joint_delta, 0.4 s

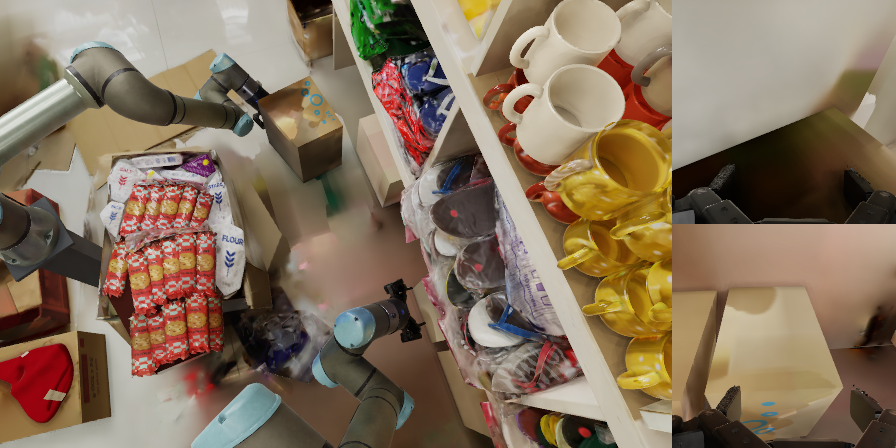R joints 103 -42 109 -192 -106 31, 669 -263 -62, 60 -14 -78, 35 93 11, 88. L joints 97 5 51 -165 -132 109, 804 528 -345, 34 -63 -70, 85 -13 52, 88. Camera 412 -260 1087, 19 25 -95, 78 -62 0

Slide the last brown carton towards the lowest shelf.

L477490520492505476500
